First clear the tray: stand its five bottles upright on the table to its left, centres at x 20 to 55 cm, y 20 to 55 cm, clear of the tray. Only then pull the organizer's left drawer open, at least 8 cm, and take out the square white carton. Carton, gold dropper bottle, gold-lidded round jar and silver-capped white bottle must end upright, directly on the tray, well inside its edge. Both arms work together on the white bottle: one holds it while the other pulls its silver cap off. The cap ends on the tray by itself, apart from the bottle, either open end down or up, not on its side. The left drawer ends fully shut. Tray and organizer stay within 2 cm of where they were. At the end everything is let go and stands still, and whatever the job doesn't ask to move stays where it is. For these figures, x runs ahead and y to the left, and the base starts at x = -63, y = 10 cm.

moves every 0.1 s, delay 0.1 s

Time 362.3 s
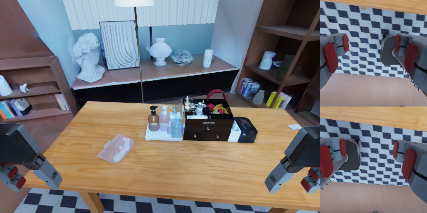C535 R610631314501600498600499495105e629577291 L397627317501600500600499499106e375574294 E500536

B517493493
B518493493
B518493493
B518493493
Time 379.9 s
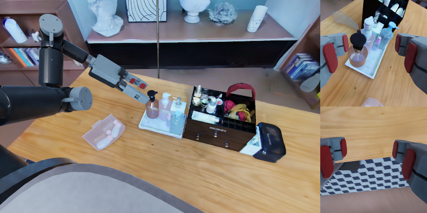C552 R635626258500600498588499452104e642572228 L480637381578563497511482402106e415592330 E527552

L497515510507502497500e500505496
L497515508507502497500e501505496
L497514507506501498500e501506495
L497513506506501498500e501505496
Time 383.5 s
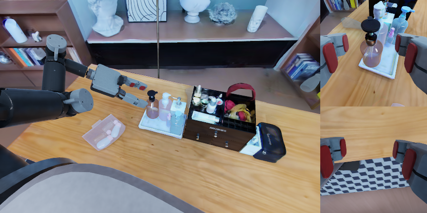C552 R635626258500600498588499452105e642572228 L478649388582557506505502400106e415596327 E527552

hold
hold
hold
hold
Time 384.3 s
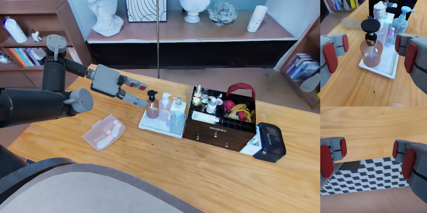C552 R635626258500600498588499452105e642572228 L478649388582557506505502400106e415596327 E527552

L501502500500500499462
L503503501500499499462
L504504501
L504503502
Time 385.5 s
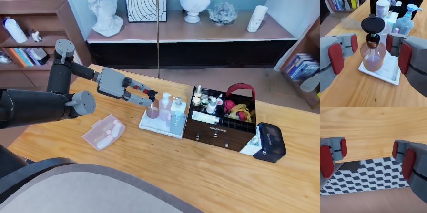C552 R635626258500600498588499452105e642572228 L484654389582557507507502400069e417597326 E527552

L508506500
L508506500
L505503500500500500473
L502501500500500500474
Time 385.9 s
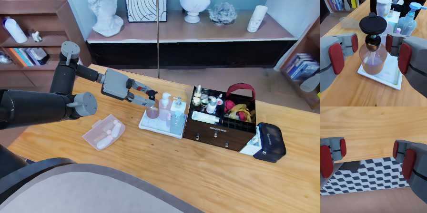C552 R635626258500600498588499452105e642572228 L487656390582557507507502400056e419597325 E527552

hold
hold
L501501500500500500493
L501501500500500500494
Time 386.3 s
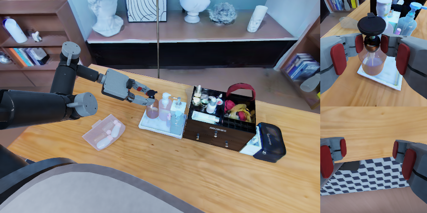C552 R635626258500600498588499452105e642572228 L487656390582557507507502400036e419597325 E527552

L501501500500500500509
hold
L500495500
L500488500500500500507
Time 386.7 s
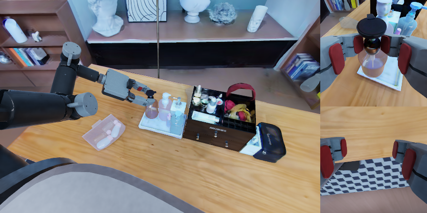C552 R635626258500600498588499452105e642572228 L487656390582557507507502400033e419597325 E527552

L501474500
L501462500
L501457502
L501457502
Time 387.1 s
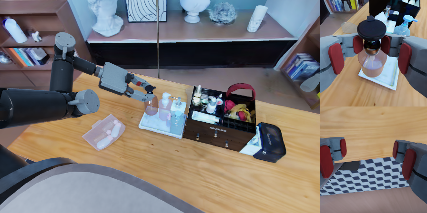C552 R635626258500600498588499452105e642572228 L487644389582557506506502400032e421595327 E527552

L501457502
L501457501
L500457501
L501457502
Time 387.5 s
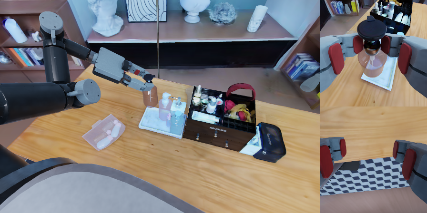C552 R635626258500600498588499452105e642572228 L487626389582557506506502400032e424588331 E527552

L501476502
L501494501
hold
hold
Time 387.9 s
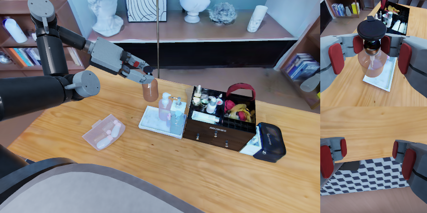C552 R635626258500600498588499452104e642572228 L488617389582557507506503400032e425583333 E527552

hold
hold
hold
hold
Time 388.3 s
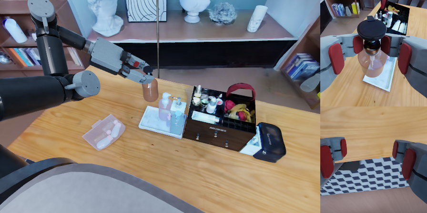C552 R635626258500600498588499452105e642572228 L488617389582557507506503400032e425583333 E527552

hold
hold
hold
hold
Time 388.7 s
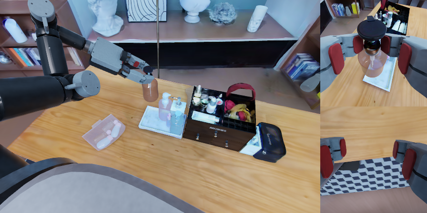C552 R635626258500600498588499452105e642572228 L488617389582557507506503400032e425583333 E527552

hold
hold
hold
hold
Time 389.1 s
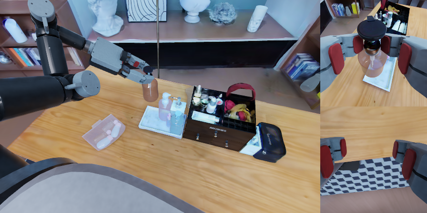C552 R635626258500600498588499452105e642572228 L488617389582557507506503400032e425583333 E527552

hold
hold
hold
hold
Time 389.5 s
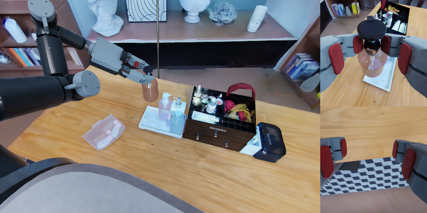C552 R635626258500600498588499452105e642572228 L488617389582557507506503400032e425583333 E527552

hold
hold
hold
hold
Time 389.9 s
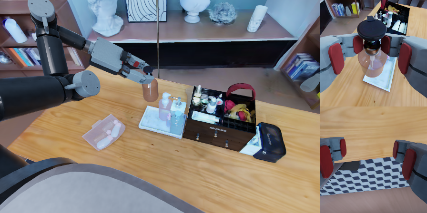C552 R635626258500600498588499452105e642572228 L488617389582557507506503400032e425583333 E527552

hold
hold
hold
L493505506499497499500e496503499
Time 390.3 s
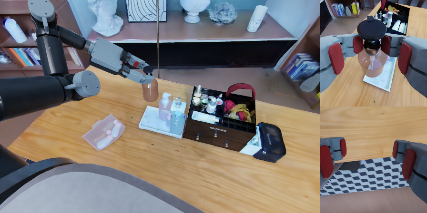C552 R635626258500600498588499452105e642572228 L488617389582557507506503400032e424584333 E527552

L475518521497489497500e487513495
L447536538495479496500e476523490
L416551548495471496500e466530484
L385559549496465498500e460531478
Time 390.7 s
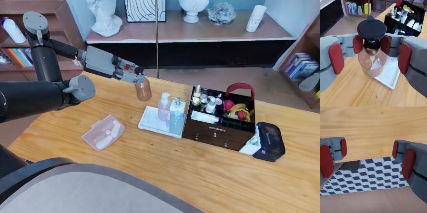C552 R635626258500600498588499452105e642572228 L471628402581553523529497404032e417590330 E527552

L360559541497462501500e458528474
L348551527499463504500e459522473
L354537512501468506500e464515476
L378523502502475507500e471510480
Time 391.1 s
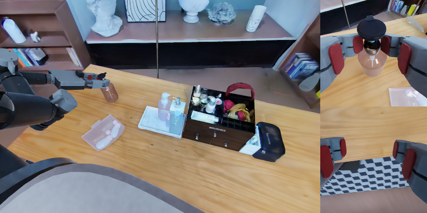C552 R635626258500600498588499452106e642572228 L411651417556556561575496434032e401601320 E527552

L425511497501485505500e483505487
L473504497500495502500e494502495
L496500500
hold
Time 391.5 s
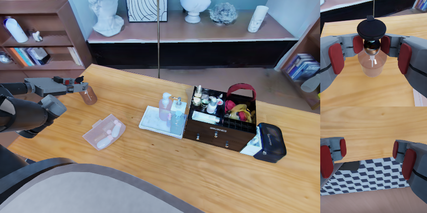C552 R635626258500600498588499452105e642572228 L385655417541558571586502449032e394604315 E527552

hold
hold
hold
hold
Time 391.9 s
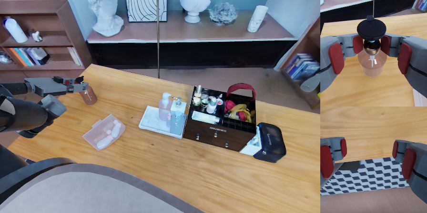C552 R635626258500600498588499452105e642572228 L385655417541558571586502449032e394603315 E527552

hold
hold
hold
hold
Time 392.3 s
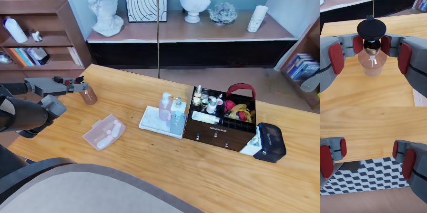C552 R635626258500600498588499452105e642572228 L385655417541558571586502449032e394603315 E527552

hold
hold
hold
hold
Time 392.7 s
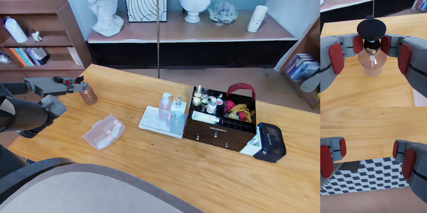C552 R635626258500600498588499452105e642572228 L385655417541558571586502449032e394603315 E527552

hold
hold
hold
hold
